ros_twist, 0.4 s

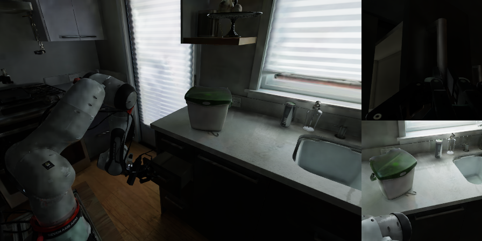R 478 136 -228, 76 -42 -50, -59 -11 -80, 14. Camera 27 -575 548, 61 66 -44, 73 -68 -1

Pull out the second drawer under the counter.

twist: {linear: {x: -0.133, y: -0.020, z: 0.002}, angular: {x: -0.01, y: 0.27, z: 0.02}}
gripper: {position: 0.000}
